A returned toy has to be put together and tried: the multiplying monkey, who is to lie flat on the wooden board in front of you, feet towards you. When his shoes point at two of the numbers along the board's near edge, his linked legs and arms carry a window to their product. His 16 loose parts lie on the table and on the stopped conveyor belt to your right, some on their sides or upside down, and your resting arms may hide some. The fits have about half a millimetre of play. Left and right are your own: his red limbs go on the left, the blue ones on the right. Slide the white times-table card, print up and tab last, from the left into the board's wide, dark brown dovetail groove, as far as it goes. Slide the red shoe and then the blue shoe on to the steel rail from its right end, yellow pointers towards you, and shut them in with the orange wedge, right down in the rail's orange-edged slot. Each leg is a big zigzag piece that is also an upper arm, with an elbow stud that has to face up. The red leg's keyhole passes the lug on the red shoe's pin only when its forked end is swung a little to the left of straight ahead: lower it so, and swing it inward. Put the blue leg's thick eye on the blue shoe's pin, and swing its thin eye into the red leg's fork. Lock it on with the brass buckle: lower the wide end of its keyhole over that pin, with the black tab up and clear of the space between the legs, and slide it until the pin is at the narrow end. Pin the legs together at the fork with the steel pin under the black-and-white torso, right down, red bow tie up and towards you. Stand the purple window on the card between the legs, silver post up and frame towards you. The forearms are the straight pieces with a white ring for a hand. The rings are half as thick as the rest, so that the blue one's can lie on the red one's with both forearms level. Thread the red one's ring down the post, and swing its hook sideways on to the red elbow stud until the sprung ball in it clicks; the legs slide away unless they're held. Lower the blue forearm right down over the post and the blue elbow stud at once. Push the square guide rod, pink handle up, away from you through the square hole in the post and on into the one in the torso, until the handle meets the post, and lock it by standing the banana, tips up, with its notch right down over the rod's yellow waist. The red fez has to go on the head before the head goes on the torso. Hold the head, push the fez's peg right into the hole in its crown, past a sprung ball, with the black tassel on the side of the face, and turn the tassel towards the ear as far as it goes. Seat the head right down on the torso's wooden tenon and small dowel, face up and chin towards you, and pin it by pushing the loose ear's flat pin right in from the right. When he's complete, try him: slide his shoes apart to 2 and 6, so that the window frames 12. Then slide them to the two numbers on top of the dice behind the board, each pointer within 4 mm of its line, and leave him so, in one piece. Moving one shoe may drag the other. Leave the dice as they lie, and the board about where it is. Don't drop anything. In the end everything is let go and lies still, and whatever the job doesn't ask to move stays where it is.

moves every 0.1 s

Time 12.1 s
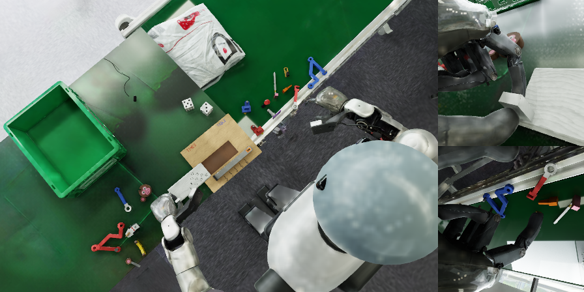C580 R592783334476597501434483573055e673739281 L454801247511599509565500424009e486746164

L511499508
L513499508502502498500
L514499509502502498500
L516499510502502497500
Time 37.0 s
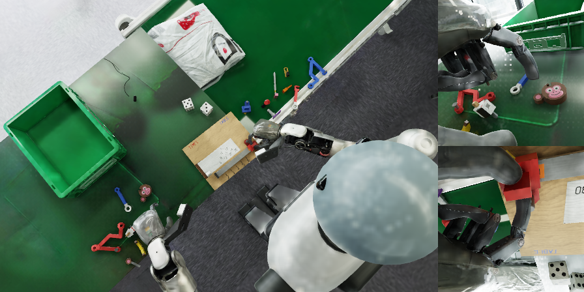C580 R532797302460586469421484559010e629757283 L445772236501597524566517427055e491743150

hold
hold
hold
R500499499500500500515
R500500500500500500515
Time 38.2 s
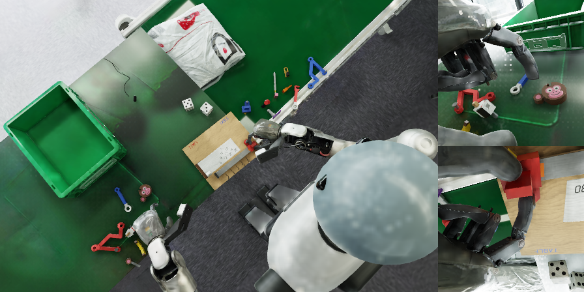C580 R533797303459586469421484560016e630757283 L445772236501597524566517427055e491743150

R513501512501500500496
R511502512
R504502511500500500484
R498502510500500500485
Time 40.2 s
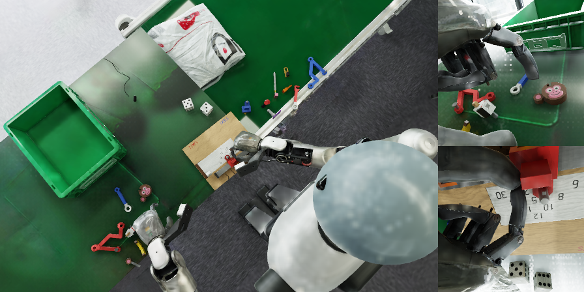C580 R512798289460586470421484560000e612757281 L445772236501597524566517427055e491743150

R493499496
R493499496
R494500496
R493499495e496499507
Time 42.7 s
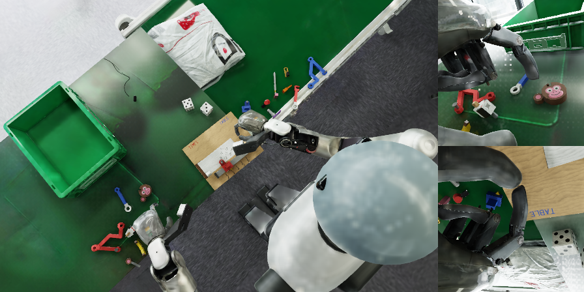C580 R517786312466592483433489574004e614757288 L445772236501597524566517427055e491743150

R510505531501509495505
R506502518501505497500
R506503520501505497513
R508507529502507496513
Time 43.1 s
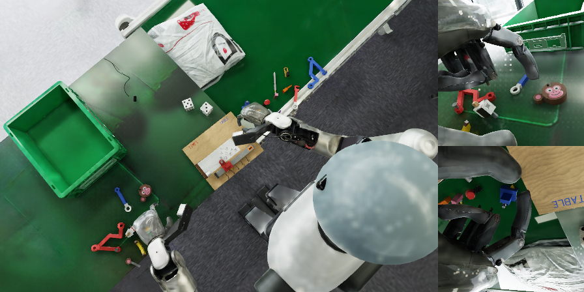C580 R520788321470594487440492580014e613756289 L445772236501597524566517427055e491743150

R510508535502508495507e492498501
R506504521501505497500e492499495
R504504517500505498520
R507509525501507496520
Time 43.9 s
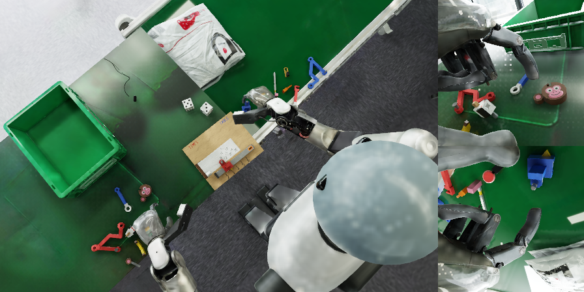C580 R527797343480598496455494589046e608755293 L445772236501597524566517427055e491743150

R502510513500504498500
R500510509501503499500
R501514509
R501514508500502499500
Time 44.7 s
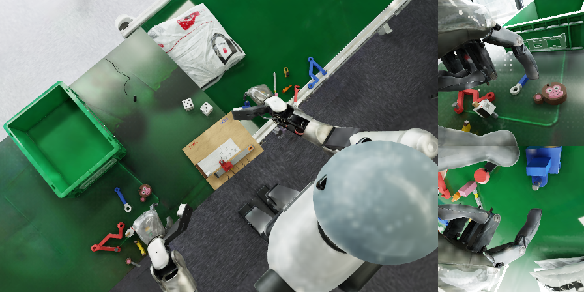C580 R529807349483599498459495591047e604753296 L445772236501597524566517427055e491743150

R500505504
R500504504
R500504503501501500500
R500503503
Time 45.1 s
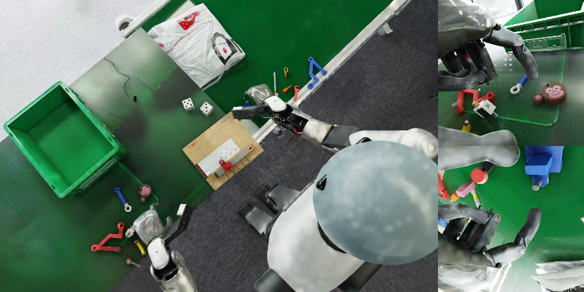C580 R529809351484599499460495592047e603752297 L445772236501597524566517427055e491743150

R499501501
R499500501
hold
hold
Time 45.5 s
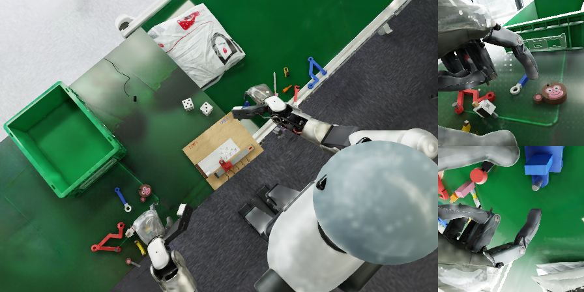C580 R529809351484599499461495592047e603752298 L445772236501597524566517427055e491743150

hold
hold
R498506500500500499487
R498513499501500499487
R497516499501500499482
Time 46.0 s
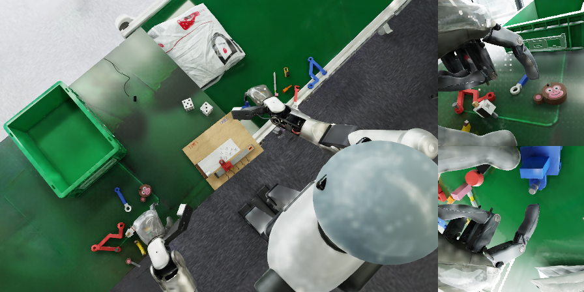C580 R529813351485599500461494592035e601751299 L445772236501597524566517427055e491743150

R497518499500500498488
R496516500500500499493
R496513500
R497507500500499500479
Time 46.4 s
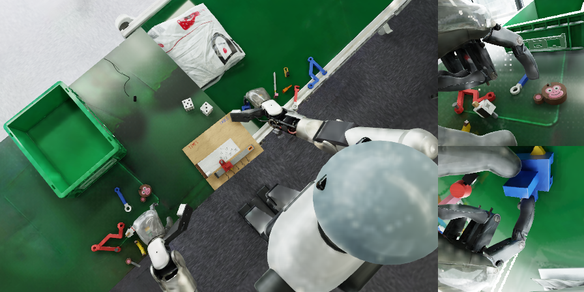C580 R528820351486599500461495592016e596748301 L445772236501597524566517427055e491743150

R498501500500500500480
R499498500500500500494
R499499500500500500494
R501501500500500499494
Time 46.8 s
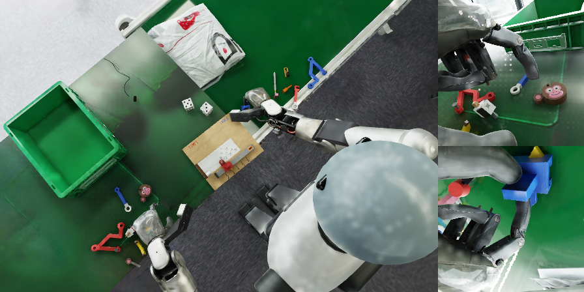C580 R528819351486599500461495592010e595748302 L445772236501597524566517427055e491743150

R501492500
R499482500
R502481500
R504482499e517508497
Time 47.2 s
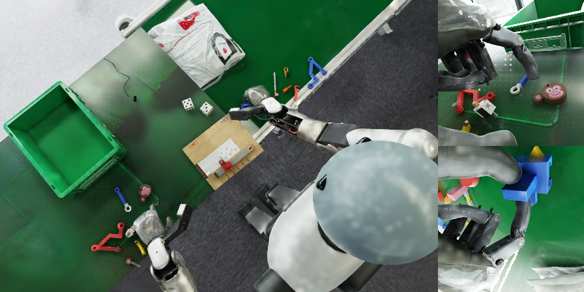C580 R527812351486599500461495592010e599750300 L445772236501597524566517427055e491743150

R503490499e512504500
R503498501
R503502500
R502501500
hold
R503479492500497500494
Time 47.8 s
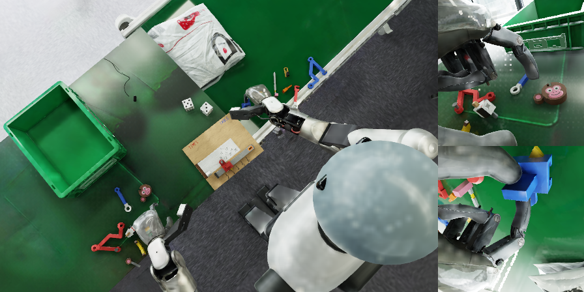C580 R528809350487599500460495591010e603752299 L445772236501597524566517427055e491743150

R505458483500494500494
R508457471500490502494
R512465462499486501494
R513479462499486500494
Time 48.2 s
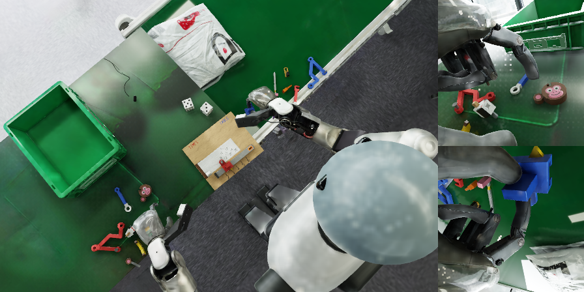C580 R530792338486599497446495584010e613756294 L445772236501597524566517427055e491743150

R511487466500488501494e518506480
R510490467500488501494e516505480
R505494477498493501494
R506497478499492500494
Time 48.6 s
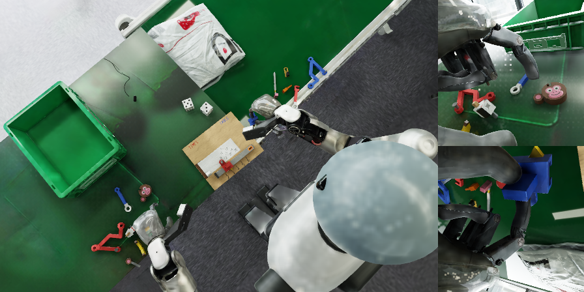C580 R533788327485599494434494575010e619757288 L445772236501597524566517427055e491743150

R508496471500489500494
R510497466499488500494
R510504469499489500494
R508510475499491500494
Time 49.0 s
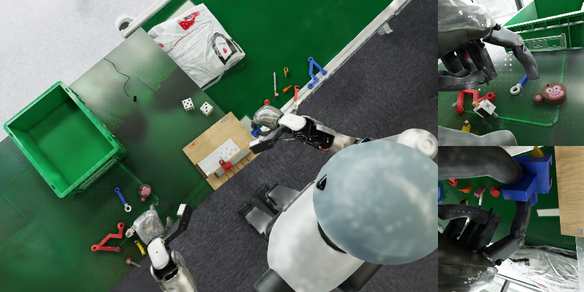C580 R536788314485598491423494564010e626757286 L445772236501597524566517427055e491743150

R507511480500493500494
R505509484500494500494
R505508487500495500494
R503505493
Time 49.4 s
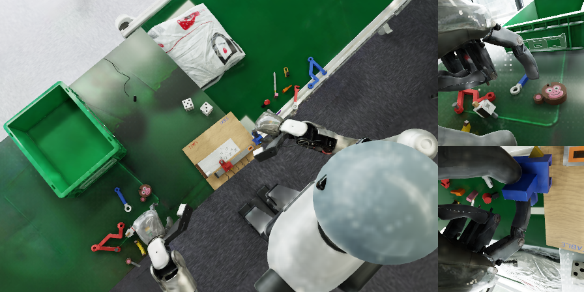C580 R538791308485598490418494558010e629757286 L445772236501597524566517427055e491743150

R502506497
R501508499e503499507
R501508499e503499508
R501507502
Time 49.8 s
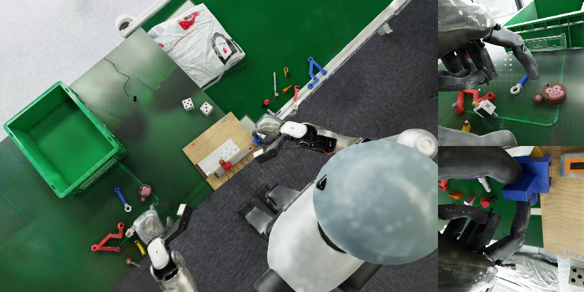C580 R538794307486598489418494557010e631757287 L445772236501597524566517427055e491743150

R500506501500499500494
R500506500
R500505500
R500503500
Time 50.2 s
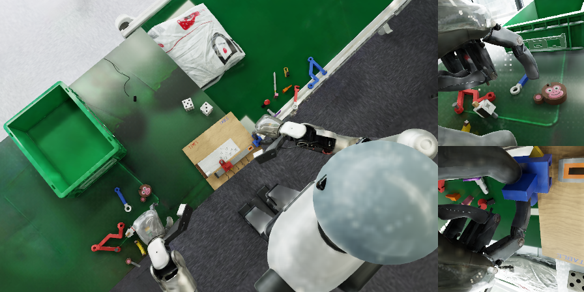C580 R538796307486598489418494557010e631757288 L445772236501597524566517427056e491743150

hold
hold
hold
R500503500501500500494
R500506499502501500494
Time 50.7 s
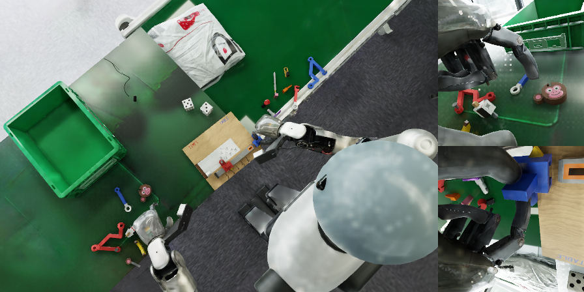C580 R538797307486598490418494557010e631757288 L445772236501597524566517427056e491743150

R500504499
R500502499
R497500497
R494500494
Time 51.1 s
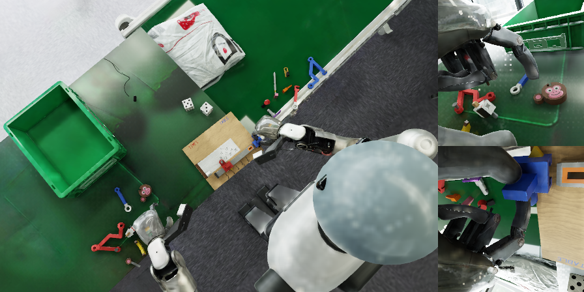C580 R538798307486599491418494557010e630757287 L445772236501597524566517427056e491743150

R492499493
R491499494
R494499496
R495499495
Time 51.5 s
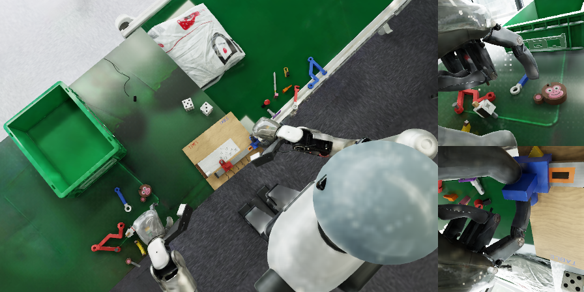C580 R536798305486599491418494557010e628757286 L445772236501597524566517427056e491743150

R494499495
R494499495e496500503
R494499495e497500503
R494499495
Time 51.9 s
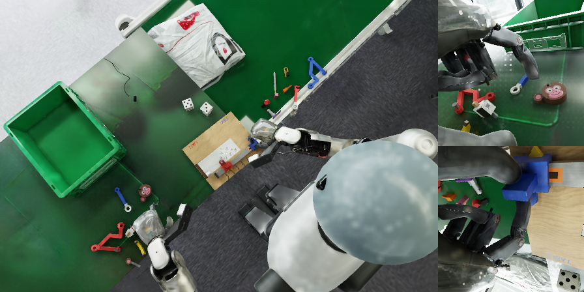C580 R534798303486599491418494557010e627757287 L445772236501597524566517427056e491743150

R494499495
R496499496
R498499498
R498499498
R498499498
R499499499
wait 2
R499499499500500501515
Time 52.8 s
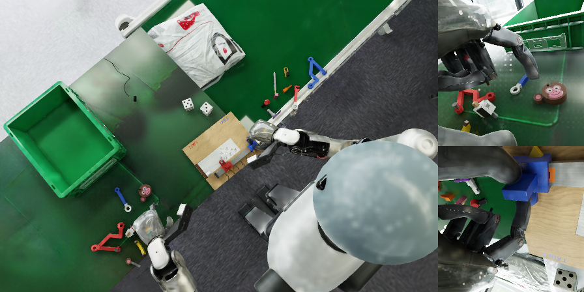C580 R533798303486599491418494557010e626757286 L445772236501597524566517427056e491743150

R499499499500500501515
R499499499500500500508
R502502501
R501501502
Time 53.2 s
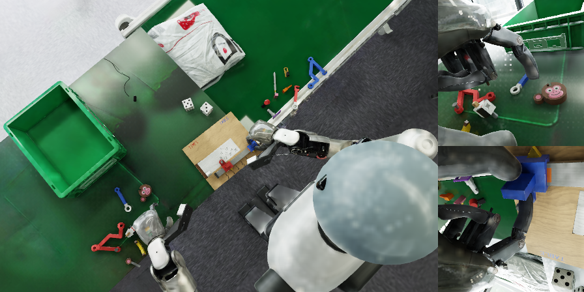C580 R532797302486599491418493557017e626757286 L445772236501597524566517427056e491743150

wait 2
R506501506
R512501510
R513501512500500500495
R511502512500499500495
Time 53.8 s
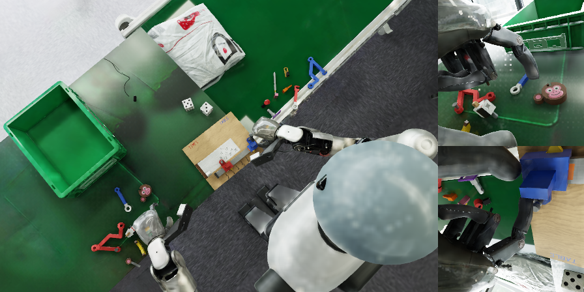C580 R536797306485598491418493557017e628757288 L445772236501597524566517427056e491743150

R503502510500500500484
R497502508500500500485
R492501501
R490499496
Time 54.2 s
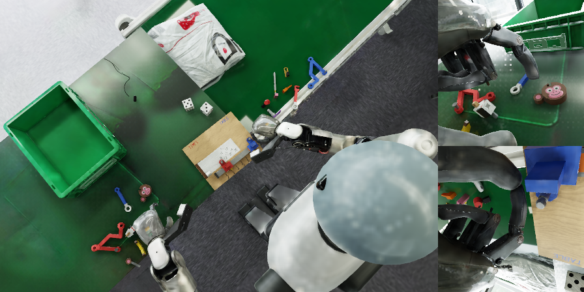C580 R535798308485598491418493557000e627757289 L445772236501597524566517427056e491743150

R486499490
R483499487
R482499485
R483498487
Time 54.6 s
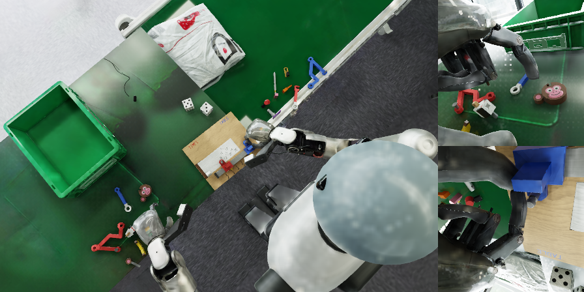C580 R529798303486599491418493557000e623757287 L445772236501597524566517427056e491743150

R486499489
R492499494
R494499495
R493499495
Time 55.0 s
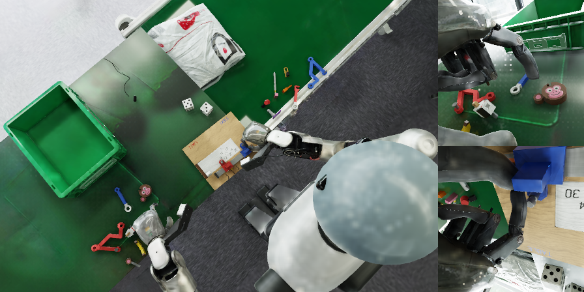C580 R526798300485598491418493557000e619757286 L445772236501597524566517427056e491743150

R492499494
R493499495
R494499496
R494499496
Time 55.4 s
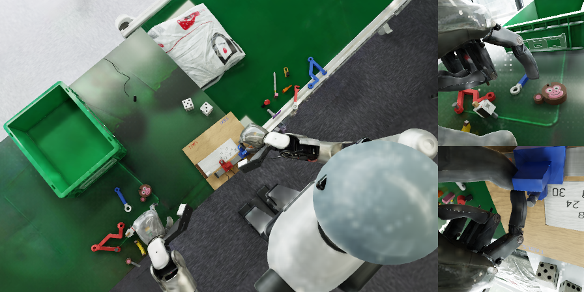C580 R523798299485598491418493557000e617757285 L445772236501597524566517427056e491743150

R494499495
R496499497
R498500499
hold
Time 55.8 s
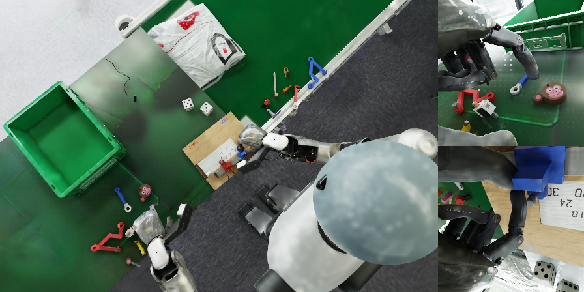C580 R522798298485598491418493557000e616757284 L445772236501597524566517427056e491743150

hold
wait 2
R505485504
R510471508
R516483520502503498500
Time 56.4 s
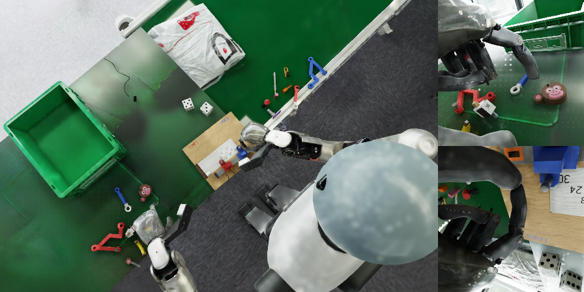C580 R524791300485599491418493557000e618757285 L445772236501597524566517427056e491743150

R521500528503504496500
R523507530502504496500
R522508530502504497500
R522510529502504496500
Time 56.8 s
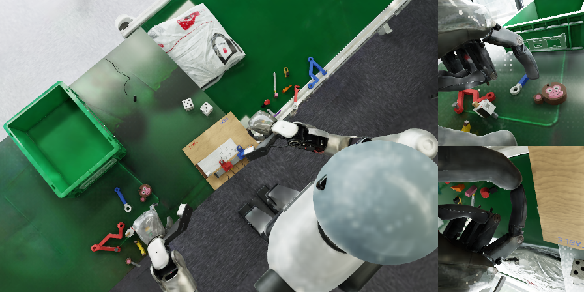C580 R532793312489599495422495562000e623757289 L445772236501597524566517427056e491743150

R522511529502504496500
R515508518502502497500
R515508519502502497514
R518509525502503497506
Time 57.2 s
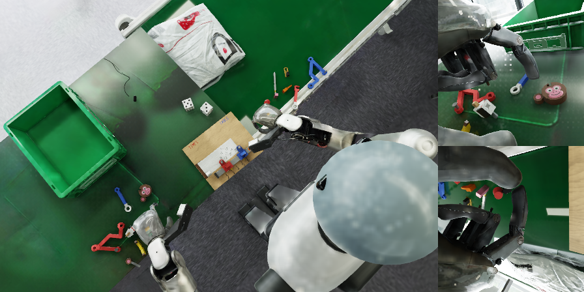C580 R539796321493600498424496565003e626757293 L445772236501597524566517427056e491743150

R522511531502505496500
R514506520501503498500e505499503
R513506519501502498507
R517509523502503497507
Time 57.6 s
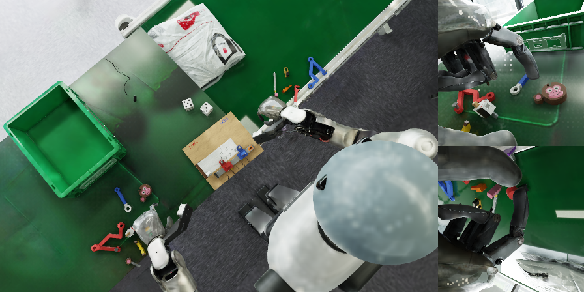C580 R545799330497600500427498568005e629756295 L445772236501597524566517427056e491743150

R522511530503504496500
R514506520502503497500
R514505520501503497509
R517508526502504497509
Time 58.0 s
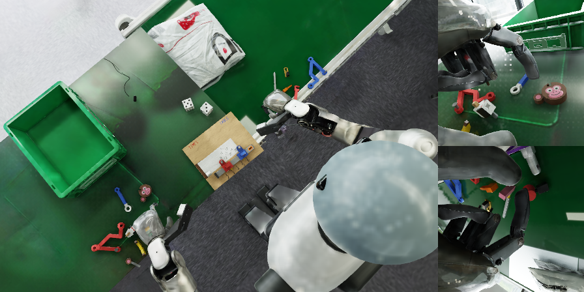C580 R551803339501600502430499571009e631755298 L445772236501597524566517427056e491743150

R521510532503504497505
R514506519502502498500
R514505520502503497514
R517507526502504497514
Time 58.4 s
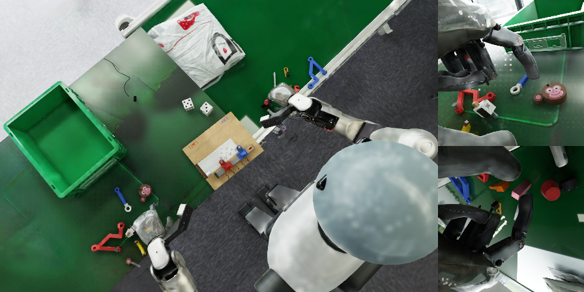C580 R558806348505600505433499574019e633754302 L445772236501597524566517427056e491743150

R521508532502504497507
R514505520501502498500
R514505520502503497516
R517508526502504497516
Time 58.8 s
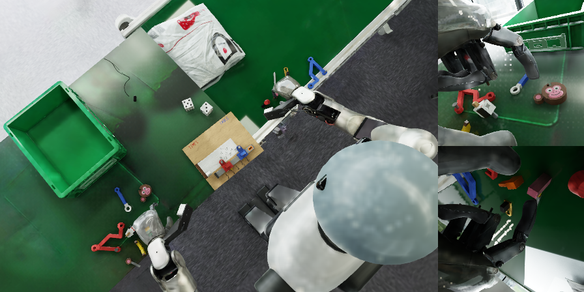C580 R564809358509599507437500577032e633753306 L445772236501597524566517427056e491743150

R520508530502504497508
R514504521502502498500
R511503517502502498516
R511504516502502498516
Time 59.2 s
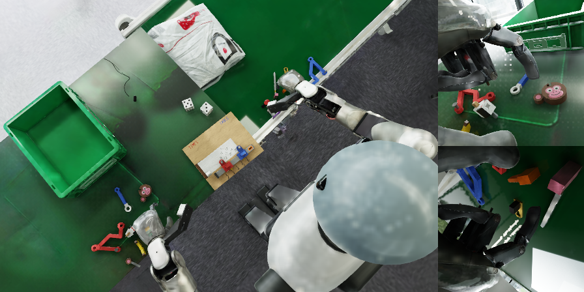C580 R569811366512599509439500579046e633751309 L445772236501597524566517427056e491743150

R510503516501502498508
R509503513501502498500
R507501511
R506501509
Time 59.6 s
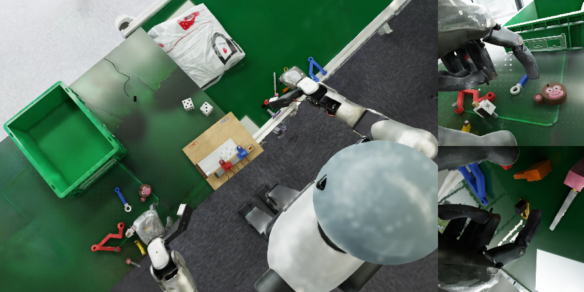C580 R572813370514599509441501581049e633751311 L445772236501597524566517427056e491743150

R505501508501501499500
R505501507
R505501507
R505501507501501500500
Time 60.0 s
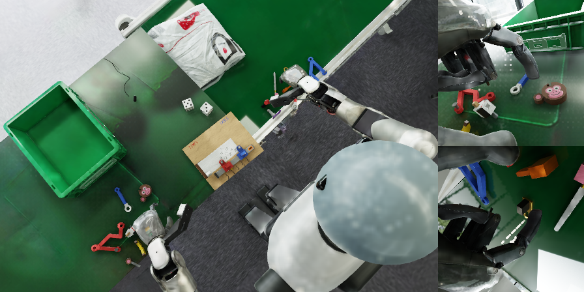C580 R574814372515598510441500581049e633750312 L445772236501597524566517427056e491743150

R504501507
R503500504e502497506
R502499502e503497505
R502499503
